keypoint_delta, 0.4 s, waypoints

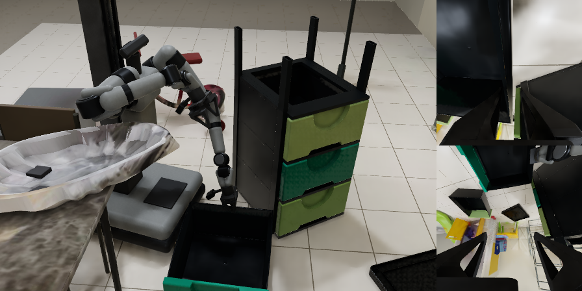R -23 832 1392, 51 84 -20, 33 2 94, 89. L 70 1405 1527, 25 96 -15, 20 10 98, 34. Camera 1589, 0 56 83, 100 0 0

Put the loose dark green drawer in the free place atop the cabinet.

R438385470518498508530472502 L460412492461512489495490469
